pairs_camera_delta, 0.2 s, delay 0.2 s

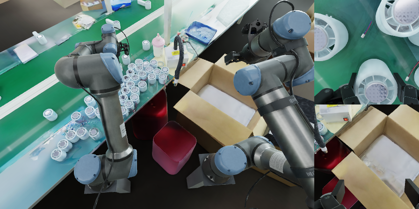R 353 -186 746, -2 7 100, 100 -5 3, 87. L -282 -278 1223, 1 51 86, 23 84 -50, 56. Camera 954, 0 -51 -86

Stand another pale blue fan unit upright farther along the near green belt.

L: position x=+0 y=-5 z=-9 rotation rx=+0.0 ry=+0.0 rz=-0.1 grip=+15
